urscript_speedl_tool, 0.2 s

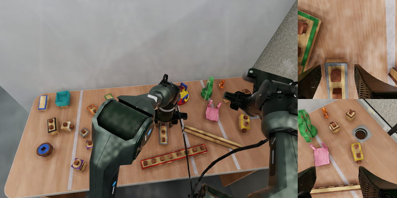R 313 457 306, 24 85 47, 89 0 -46, 60. L 61 633 341, 0 100 1, 100 0 -4, 47. Camera 657, 0 80 60, 100 0 0

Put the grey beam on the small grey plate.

speedl(in_tool([0.000, 0.000, 0.000, 0.00, 0.00, 0.00]), a=5) # right
rq_move(103) # right
speedl(in_tool([-0.001, 0.002, 0.002, -0.01, -0.01, 0.01]), a=5) # left
rq_move(245) # left
